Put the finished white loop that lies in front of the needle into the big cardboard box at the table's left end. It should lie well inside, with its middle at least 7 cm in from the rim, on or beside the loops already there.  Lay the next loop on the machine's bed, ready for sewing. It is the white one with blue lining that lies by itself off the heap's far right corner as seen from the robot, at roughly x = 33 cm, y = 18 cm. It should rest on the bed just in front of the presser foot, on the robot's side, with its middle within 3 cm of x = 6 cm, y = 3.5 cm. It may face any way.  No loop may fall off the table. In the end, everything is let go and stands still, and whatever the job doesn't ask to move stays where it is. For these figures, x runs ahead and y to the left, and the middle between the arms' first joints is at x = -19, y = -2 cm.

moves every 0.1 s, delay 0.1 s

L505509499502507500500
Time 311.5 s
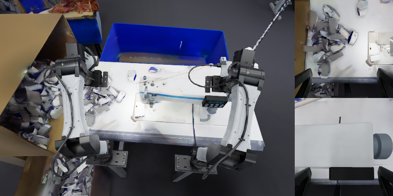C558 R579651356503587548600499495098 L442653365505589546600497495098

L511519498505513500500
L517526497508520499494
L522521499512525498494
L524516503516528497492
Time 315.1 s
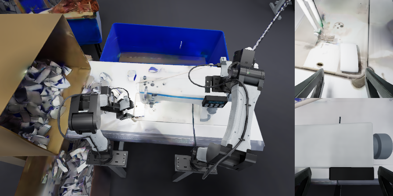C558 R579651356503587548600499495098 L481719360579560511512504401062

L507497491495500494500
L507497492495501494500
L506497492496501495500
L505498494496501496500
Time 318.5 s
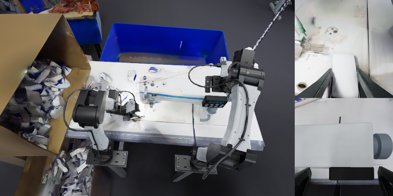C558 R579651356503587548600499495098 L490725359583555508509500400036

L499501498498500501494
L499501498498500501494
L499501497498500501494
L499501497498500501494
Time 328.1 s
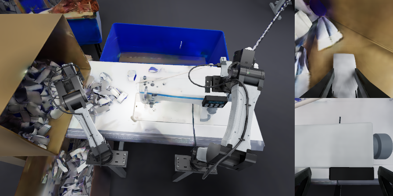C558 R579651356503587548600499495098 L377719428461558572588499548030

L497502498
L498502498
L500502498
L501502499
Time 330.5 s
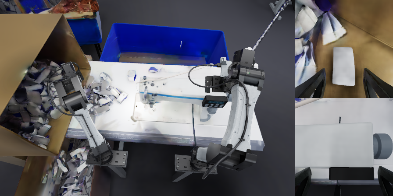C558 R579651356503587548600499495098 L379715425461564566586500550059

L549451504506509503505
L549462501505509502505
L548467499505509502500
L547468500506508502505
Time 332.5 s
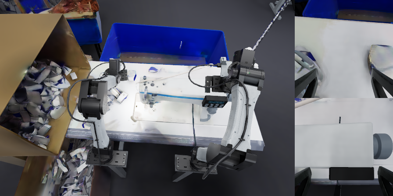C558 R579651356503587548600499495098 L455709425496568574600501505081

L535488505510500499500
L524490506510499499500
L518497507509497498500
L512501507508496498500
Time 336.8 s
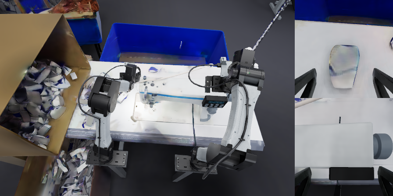C558 R579651356504587548600499495098 L475715428497560580600500504085

L502531519499505501500
L501523515499504501495
L501514513500503500495
L502508512501503500494
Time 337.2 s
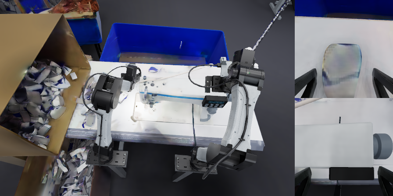C558 R579651356504587548600499495098 L475721430498561579600501502083

L501507511501503500494
L501509510500503500494
L501510509500503500494
L501510507500503500494
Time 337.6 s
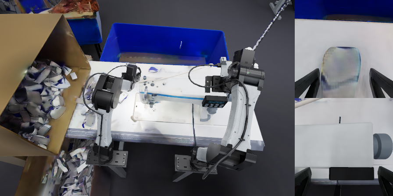C558 R579651356504587548600499495098 L475721432499560580600500501075

L500508503499502500494
L501504502500501500494
L501499502500501500494
L501498501501500500494
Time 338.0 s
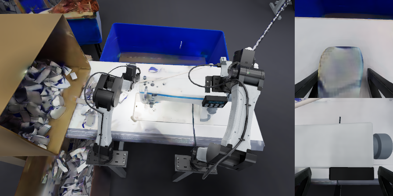C558 R579651356504587548600499495098 L475724433500561579600500499066

L500500500500500500494
L499501499500500500494
L499501499499500500494
L499501499499500500494
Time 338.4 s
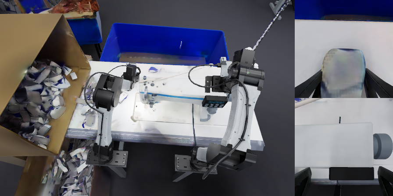C558 R579651356504587548600499495098 L476723434501560580600500499058

L499502499499499500494
L499501499499499500494
L499501499499499500494
L499501499499500500494
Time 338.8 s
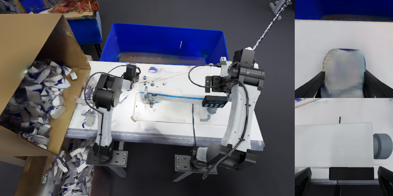C558 R579651356504587548600499495098 L476723434501560580600500499052

L499501499499500500495
L499501499499499500507
L500487497
L500472496
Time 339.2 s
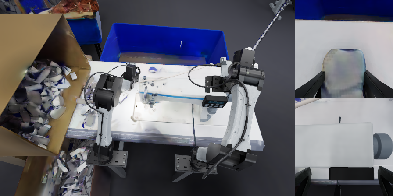C558 R579651356504587548600499495098 L475723434501560580600500499052

L499459490
L499445484
L500449487
L500462490503500499500
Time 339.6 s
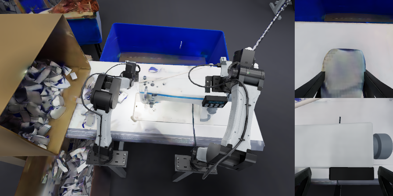C558 R579651356504587548600499495098 L475716432500562578600501499052

L500483492
L500496491
L501496492
L501495493
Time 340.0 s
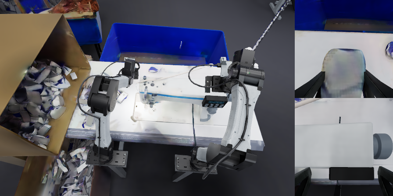C558 R579651356504587548600499495098 L475710432501560580600500499052

L500494494
L499493495
L499494496
L500497498
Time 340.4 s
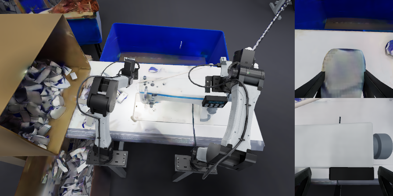C558 R579651356504587548600499495098 L475709430501561579600500499052

hold
L500503500
L499503499
L500503500
L500502500
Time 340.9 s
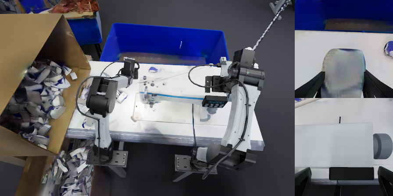C558 R579651356504587548600499495098 L474708430501561580600500499052

hold
hold
L498498488500506500500
L496495476500512500500
L495490464501518500500
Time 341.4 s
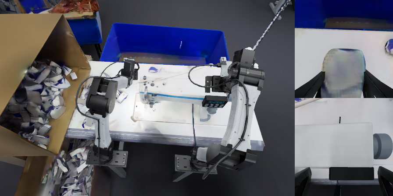C558 R579651356504587548600499495098 L474710427501563578600500498052

L497478465505523499500
L500474476507522498500
L504476475508524498500
L507481471507526499500
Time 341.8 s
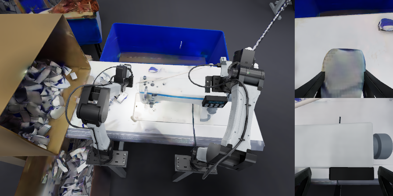C558 R579651356504587548600499495098 L470708414513564576599499484051

L507486471505524499500
L507486470506525499500
L507487466505527499500
L507493466504525499500
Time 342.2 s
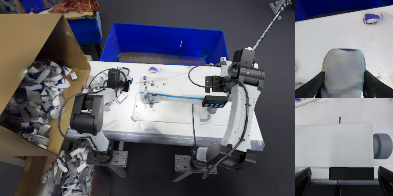C558 R579651356504587548600499495098 L469705404527562574594499466051

L508495462503526499500
L510498458502528499500
L509500460501525499500
L509501457501526499500
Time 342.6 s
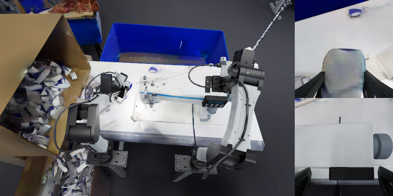C558 R579651356504587548600499495098 L468703394541560569586499449051

L511503454501528498500
L510505457500526498500
L511505454500527497500
L512505450500528497500
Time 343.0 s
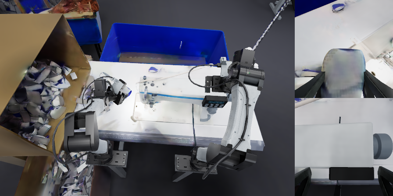C558 R579651356504587548600499495098 L468703383553559561575500434051

L512504453500525497500
L515506450500527496500
L517508448499529495500
L516508454499525495500
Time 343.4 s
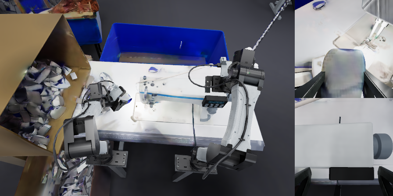C558 R579651356504587548600499495098 L469705372563560549561502420051

L522511455499520494500
L529515455499516494500
L529514459499513493500
L534514471500510494500
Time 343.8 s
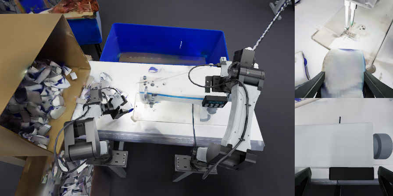C558 R579651356504587548600499495098 L473711359570561538548500412051

L537514485502507494500
L537514492502504494500
L532513501503500495500
L526510508503498496500
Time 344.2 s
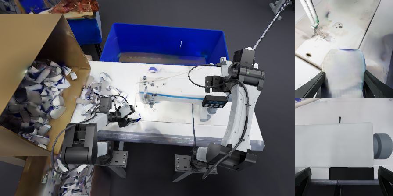C558 R579651356504587548600499495098 L484717351574560530539497408051

L522510510503497497500
L518508510502497497500
L514505509502497497500
L512504509502498497500
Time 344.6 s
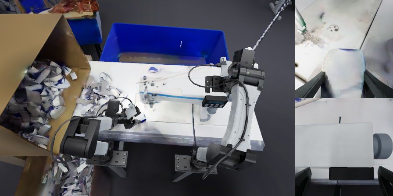C558 R579651356504587548600499495098 L490722351575559531540498408051

L511504507
L510505505
L510505504
L509506503
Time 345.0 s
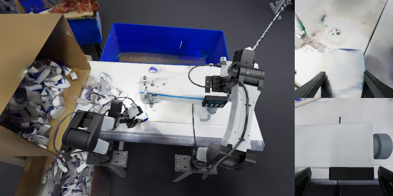C558 R579651356504587548600499495098 L493723353575558533542499409051

L509508502
L506509500
L504508499
L501507498
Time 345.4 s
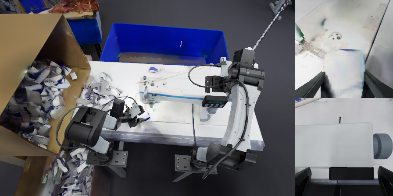C558 R579651356504587548600499495098 L495723355576556535542500409051

L501507497
L501508496
L501507496
L500507496
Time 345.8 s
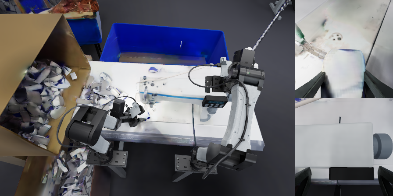C558 R579651356504587548600499495098 L496723355576555535542500409051

L499507495497501502500
L499507495497501502500
L499507495497501502500
L498506495497501502500
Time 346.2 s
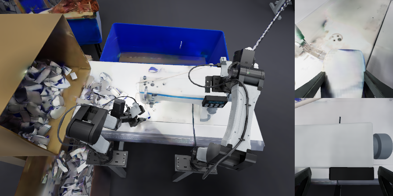C558 R579651356504587548600499495098 L496723356576555535542501409051

L499506495497501502500
L499505496
L499505496
L499504496
L499504496
L499504496
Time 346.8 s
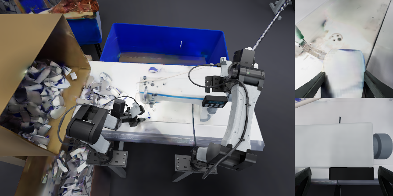C558 R579651356504587548600499495098 L496723356576555535541501409051

L499504496
L499504497
L499503497
L499503498
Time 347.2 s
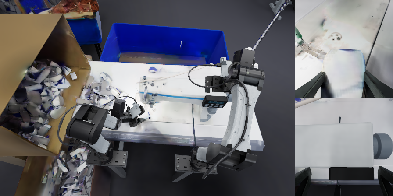C558 R579651356504587548600499495098 L496724355576556534541501409051

L499502498
L499502499
L499502499
L499502498
L499502498
L499502499
L499502498
L499502499
L499502499
L499502499
L499502499499499500526
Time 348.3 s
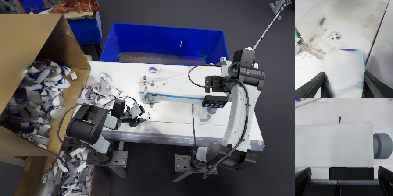C558 R579651356504587548600499495098 L496724355576556534541500409051

L499502499499499500526
L500498501501499499516
L500496503
L499497504
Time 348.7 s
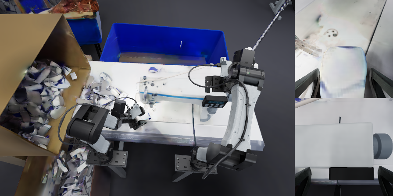C558 R579651356504587548600499495098 L496725354575558532539499408076

L499497503
L489488499
L478479494
L466462487
L463446484503502497500
L471439482504507496500
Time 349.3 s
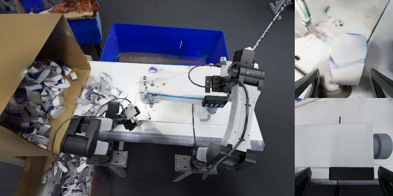C558 R579651356504587548600499495098 L486722351571561536547497412077

L479438483504510495500
L493454486504511494500
L503468489505510494500
L509476495507509494500
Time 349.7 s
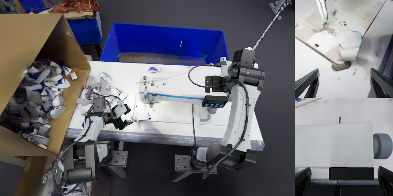C558 R579651356504587548600499495098 L477711347570563534548494412077

L509474504511507494500
L508472511514506494500
L507471514515505494500
L506473514513504495500
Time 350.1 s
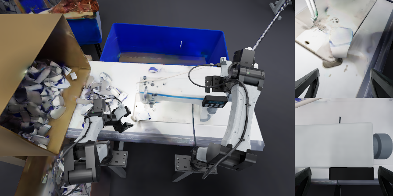C558 R579651356504587548600499495098 L477711344572563530544491411077

L504479511510503496500
L503488507506502497500
L501495503503501499500
L500498503
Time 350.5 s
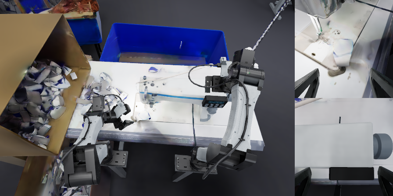C558 R579651356504587548600499495098 L479705346576557532541497409077

L499499503
L499499503
L499500503
L499500502
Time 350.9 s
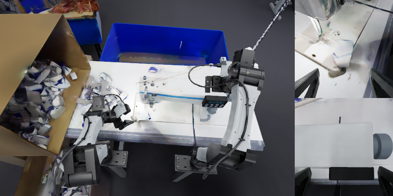C558 R579651356504587548600499495098 L479705346576557532541498409077

hold
hold
hold
hold
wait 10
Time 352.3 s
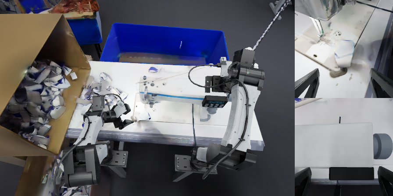C558 R579651356504587548600499495098 L479705347575557533541499409077

done
